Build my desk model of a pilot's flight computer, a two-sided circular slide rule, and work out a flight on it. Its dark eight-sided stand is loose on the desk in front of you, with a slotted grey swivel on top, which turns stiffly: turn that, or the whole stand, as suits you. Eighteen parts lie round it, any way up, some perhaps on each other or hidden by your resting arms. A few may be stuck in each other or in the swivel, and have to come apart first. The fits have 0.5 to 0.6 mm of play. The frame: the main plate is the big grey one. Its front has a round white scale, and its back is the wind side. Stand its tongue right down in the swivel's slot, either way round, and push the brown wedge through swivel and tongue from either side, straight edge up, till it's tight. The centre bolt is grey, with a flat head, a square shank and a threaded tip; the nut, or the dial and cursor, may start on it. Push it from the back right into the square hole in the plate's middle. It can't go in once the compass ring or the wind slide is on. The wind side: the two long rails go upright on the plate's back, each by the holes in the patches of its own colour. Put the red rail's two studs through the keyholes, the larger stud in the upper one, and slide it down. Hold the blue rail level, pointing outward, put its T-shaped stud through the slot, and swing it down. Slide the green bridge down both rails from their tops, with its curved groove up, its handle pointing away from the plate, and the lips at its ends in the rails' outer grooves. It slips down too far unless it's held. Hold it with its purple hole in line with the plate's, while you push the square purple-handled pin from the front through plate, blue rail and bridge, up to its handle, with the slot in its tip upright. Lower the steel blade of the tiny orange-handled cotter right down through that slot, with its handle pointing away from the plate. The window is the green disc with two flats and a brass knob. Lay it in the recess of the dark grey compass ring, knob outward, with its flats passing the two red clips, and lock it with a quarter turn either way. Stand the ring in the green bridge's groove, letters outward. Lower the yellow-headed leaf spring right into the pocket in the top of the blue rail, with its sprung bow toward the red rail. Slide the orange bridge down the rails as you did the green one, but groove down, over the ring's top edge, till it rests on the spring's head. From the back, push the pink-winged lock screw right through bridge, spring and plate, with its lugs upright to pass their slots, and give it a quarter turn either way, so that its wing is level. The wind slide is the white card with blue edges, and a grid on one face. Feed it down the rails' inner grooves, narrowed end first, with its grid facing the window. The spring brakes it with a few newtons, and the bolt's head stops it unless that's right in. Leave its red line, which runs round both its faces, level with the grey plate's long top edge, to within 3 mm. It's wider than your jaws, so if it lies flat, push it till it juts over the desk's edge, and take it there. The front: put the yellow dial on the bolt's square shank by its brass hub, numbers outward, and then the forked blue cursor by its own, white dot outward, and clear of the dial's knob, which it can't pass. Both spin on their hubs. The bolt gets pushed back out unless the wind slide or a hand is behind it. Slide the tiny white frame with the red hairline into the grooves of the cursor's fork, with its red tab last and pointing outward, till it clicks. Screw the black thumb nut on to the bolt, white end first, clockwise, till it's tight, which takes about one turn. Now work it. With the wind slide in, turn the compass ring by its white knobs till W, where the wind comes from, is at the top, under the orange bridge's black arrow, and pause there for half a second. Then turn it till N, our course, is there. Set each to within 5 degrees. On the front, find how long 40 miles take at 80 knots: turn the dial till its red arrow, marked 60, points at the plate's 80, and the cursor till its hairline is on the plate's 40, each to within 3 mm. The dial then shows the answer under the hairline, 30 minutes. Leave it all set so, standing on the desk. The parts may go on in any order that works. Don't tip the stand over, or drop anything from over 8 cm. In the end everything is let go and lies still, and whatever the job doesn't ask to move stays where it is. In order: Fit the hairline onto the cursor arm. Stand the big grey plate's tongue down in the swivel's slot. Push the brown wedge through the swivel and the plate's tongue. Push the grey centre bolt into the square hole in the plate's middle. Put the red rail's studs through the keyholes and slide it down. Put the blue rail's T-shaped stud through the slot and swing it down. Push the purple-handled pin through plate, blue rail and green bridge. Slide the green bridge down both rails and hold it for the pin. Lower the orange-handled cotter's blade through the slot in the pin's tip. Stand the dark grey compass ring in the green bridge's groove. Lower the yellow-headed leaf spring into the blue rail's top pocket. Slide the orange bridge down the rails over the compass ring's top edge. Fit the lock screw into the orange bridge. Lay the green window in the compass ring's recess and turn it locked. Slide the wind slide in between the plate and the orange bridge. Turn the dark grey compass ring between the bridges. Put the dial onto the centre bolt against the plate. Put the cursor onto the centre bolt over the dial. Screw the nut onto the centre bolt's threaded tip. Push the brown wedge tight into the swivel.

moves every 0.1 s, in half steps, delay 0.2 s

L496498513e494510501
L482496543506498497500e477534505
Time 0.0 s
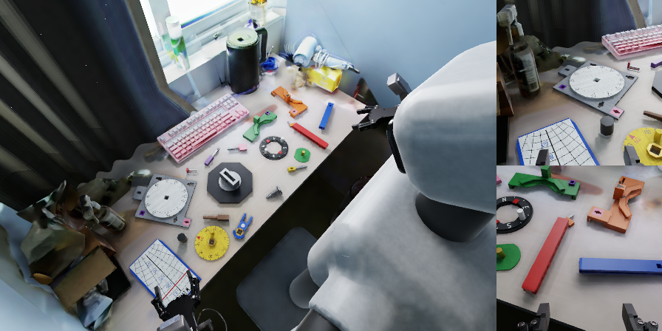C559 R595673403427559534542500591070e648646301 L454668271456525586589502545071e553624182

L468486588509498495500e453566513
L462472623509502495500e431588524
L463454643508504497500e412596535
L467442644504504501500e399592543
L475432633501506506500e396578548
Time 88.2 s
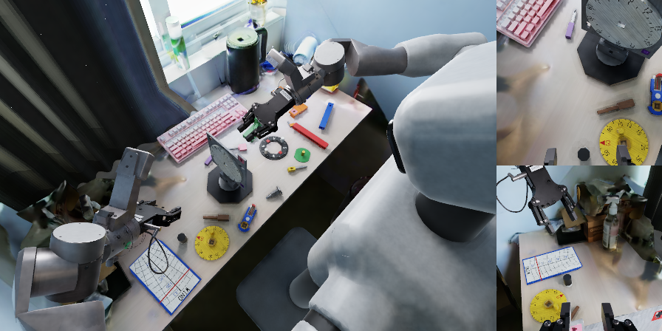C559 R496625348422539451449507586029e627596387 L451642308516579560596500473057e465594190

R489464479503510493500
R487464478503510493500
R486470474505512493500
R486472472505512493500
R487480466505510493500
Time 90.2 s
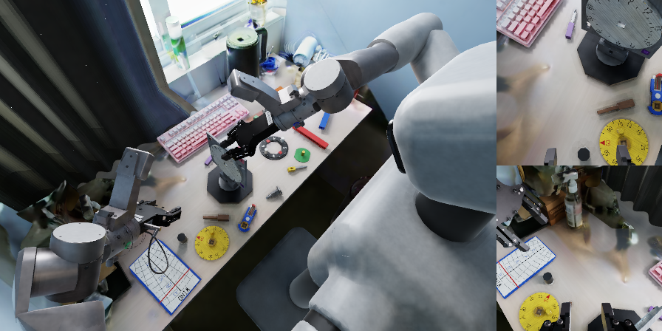C559 R484624334422561486487506599029e599589391 L451642308516579560596500473057e465594190

R498506486
R498504484500500498500
R498504486
R496502488
R497502492
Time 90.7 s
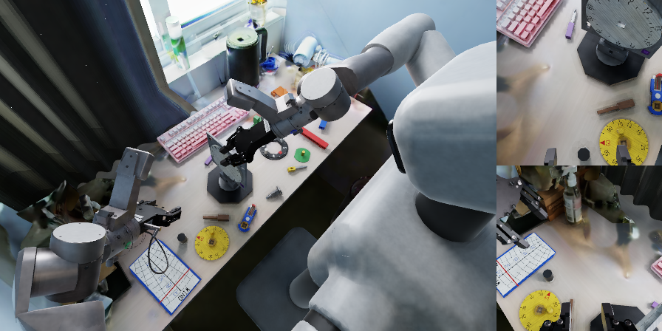C559 R484628332423563488489506599029e596590391 L451642308516579560596500473057e465594190

R499502490500502500500
R499500492
R498500488
R499500490
R499502490
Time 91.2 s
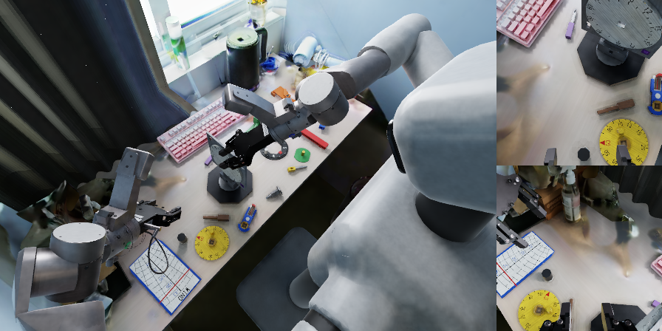C559 R483629331424564489490505599029e594590391 L451642308516579560596500473057e465594190

R497502490500500500500
R497502490
R498502488498500500500
R499502490
R499500492
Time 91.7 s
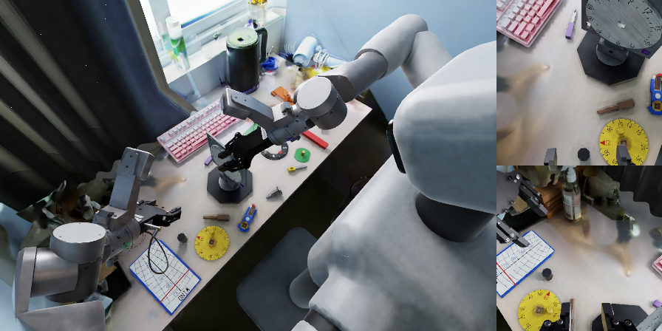C559 R482631330424564490491504599029e592590391 L451642308516579560596500473057e465594190

R499498494
R499496494
R499496494
R499494494
R499494494
R499494494
R499494492
R501494492
R499496496
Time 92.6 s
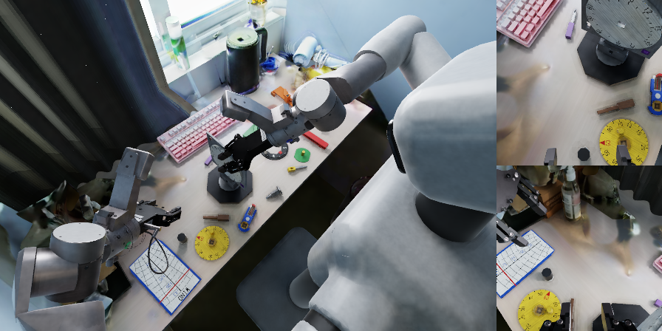C559 R482631330424564490491505599029e591591391 L451642308516579560596500473057e465594190

R499496496
R499496496
R499496496
R501496496
R501496496
R502496498
R500496498
R500496498
R500496498
R499508494500502498500
R497518490502504498500
R494526487
R494528487501502496500
R494530489
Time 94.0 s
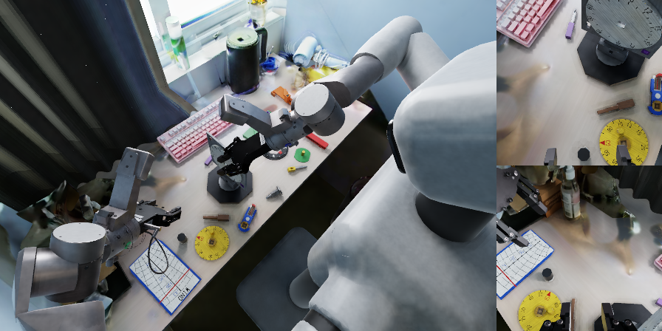C559 R482633329424565492493504600029e589591390 L451642308516579560596500473057e465594190

R494528487500504498500
R496530488
R498530488501502496500
R497530490
R497528490
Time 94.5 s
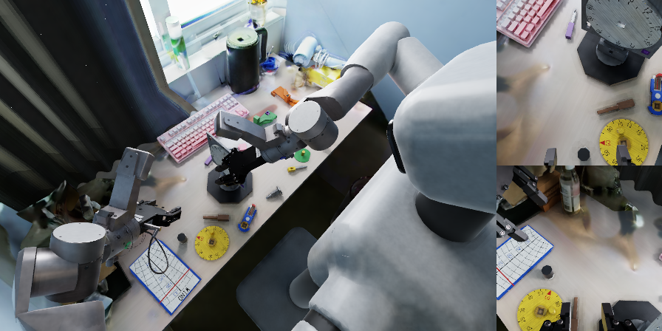C559 R480640326425566494496504600029e583594389 L451642308516579560596500473057e465594190

R497530492500502498500
R497530490
R497528490502502498500
R499530492
R499530490500502498500
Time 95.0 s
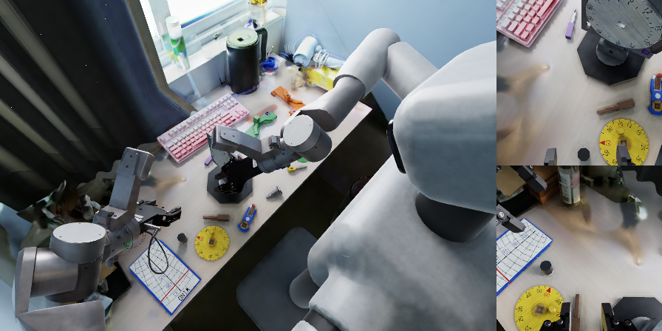C559 R479647324426568496497503600029e579597387 L451642308516579560596500473057e465594190

R499532492
R497530492500502498500
R499530494
R499530492502502498500
R499532492
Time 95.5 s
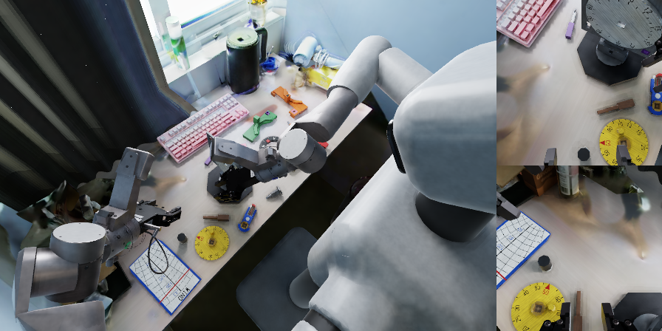C559 R478655323427569498499502600029e576600386 L451642308516579560596500473057e465594190

R499530492
R501530496500502498500
R501530496
R501530494
R501532494500500498500
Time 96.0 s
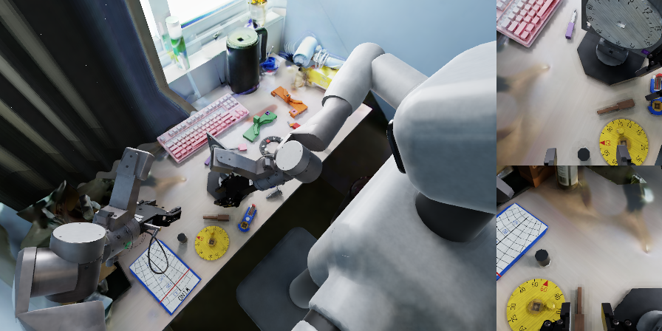C559 R478662322428569500501501600029e573604384 L451642308516579560596500473057e465594190

R501532494
R501530496500502498500
R501530496
R501530496
R503532495
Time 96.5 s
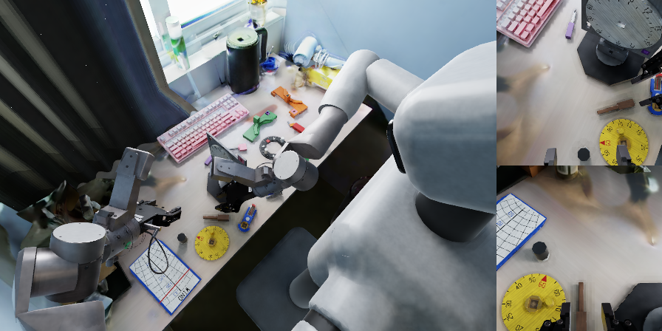C559 R478670321429570501502501600029e572608383 L451642308516579560596500473057e465594190

R505532495502500498500
R505532495
R504530497
R506530497
R504518497
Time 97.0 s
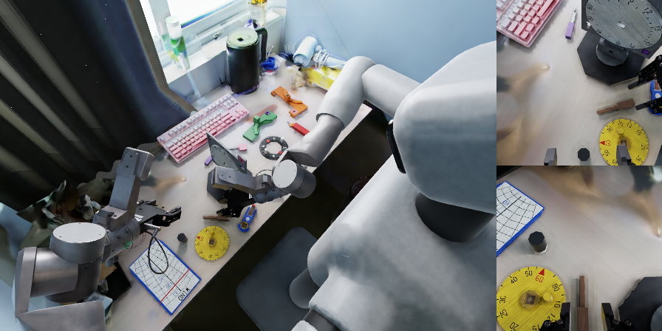C559 R478677321429571502502500600029e571611382 L451642308516579560596500473057e465594190

R506516497
R506518497
R508520499
R508518499
R506516501
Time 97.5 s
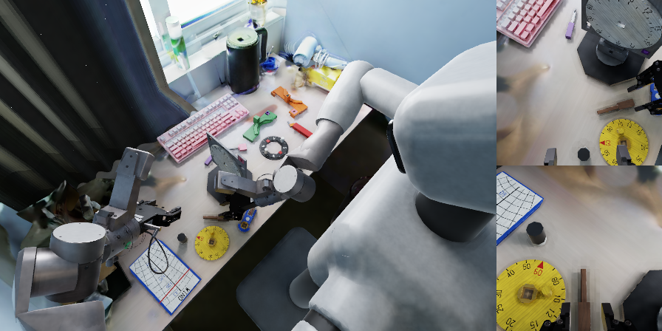C559 R479682320429571502502500600029e571613381 L451642308516579560596500473057e465594190

R506518501
R504514501
R506512501
R508510501
R508510501
